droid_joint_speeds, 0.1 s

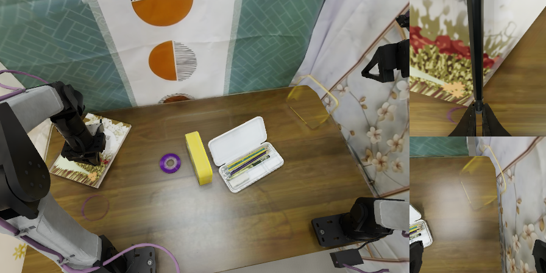R joints -13 75 92 -78 -5 -11, 283 -360 323, 48 -2 -87, -2 -100 1, 90. L joints 10 111 74 -66 -3 9, 285 370 62, -24 1 -97, 1 -100 -2, 5. Camera 3 86 665, 47 -7 -88, -16 -99 0

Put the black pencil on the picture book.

[0.00, 0.00, 0.00, 0.00, 0.00, 0.00, 0.00, 0.01, 0.03, -0.15, 0.19, 0.00, 0.02, 1.00]
